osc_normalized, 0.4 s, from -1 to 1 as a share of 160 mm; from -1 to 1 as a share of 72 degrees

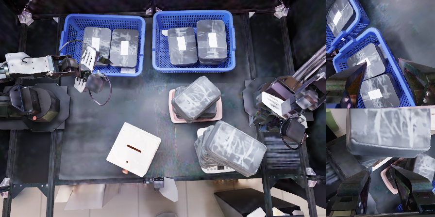R -137 -308 268, -37 45 -82, 47 84 25, 30. L 95 175 169, 19 -58 -80, -74 45 -50, 59. Camera -208 -14 952, 20 -1 -98, -3 -100 1

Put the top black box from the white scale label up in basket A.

[0.000, 0.000, 0.000, 0.000, 0.000, 0.000, 0.00, -0.386, -0.298, 0.078, 0.059, -0.338, -0.455, -0.99]
